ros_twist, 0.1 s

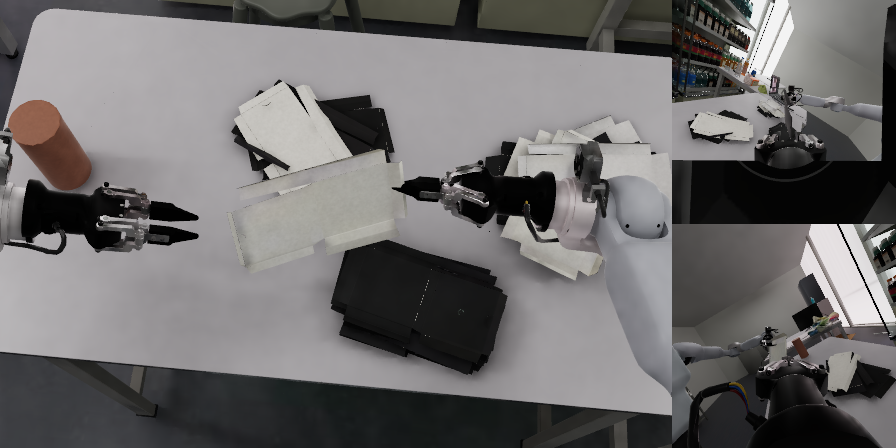R 552 -77 213, -5 100 1, 88 5 -48, 0. L 465 172 212, 12 -95 -29, -83 -26 50, 35. Camera 141 -54 1117, 36 5 -93, 14 -99 0

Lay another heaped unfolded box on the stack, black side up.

right_twist: {linear: {x: 0.000, y: 0.000, z: 0.000}, angular: {x: 0.00, y: 0.00, z: 0.00}}
right_gripper: {position: 0.000}
left_twist: {linear: {x: -0.024, y: -0.051, z: -0.001}, angular: {x: -0.02, y: 0.01, z: 0.18}}
left_gripper: {position: 0.036}
